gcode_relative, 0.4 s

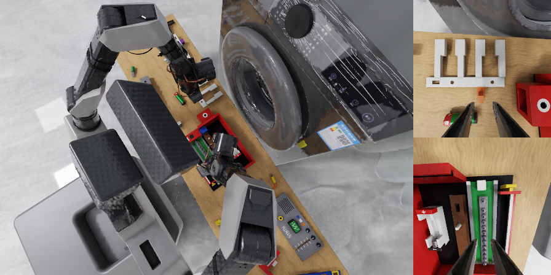R 250 -36 404, 2 25 -97, -100 1 -2, 15. L 336 225 397, 8 -1 -100, 0 -100 1, 22. Camera 186 -105 1167, 13 19 -97, 83 -56 0

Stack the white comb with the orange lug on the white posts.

T1 G91 G1 X0.0 Y0.0 Z0.0 A0.0 B0.0 C0.0 S14.3
T2 G91 G1 X-0.1 Y0.6 Z-17.4 A0.2 B0.1 C-0.1 S23.7
